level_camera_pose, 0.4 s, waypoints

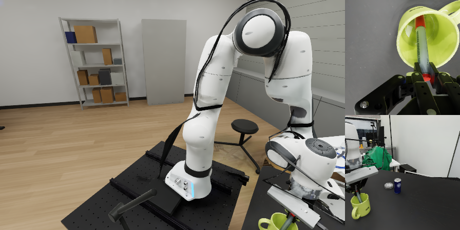R 453 609 393, 11 99 6, -48 0 88, 17. Camera 720, 0 42 91, 100 0 0
R613652348511599506452500588017

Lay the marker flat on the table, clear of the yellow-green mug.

R617625351511599506452500588000
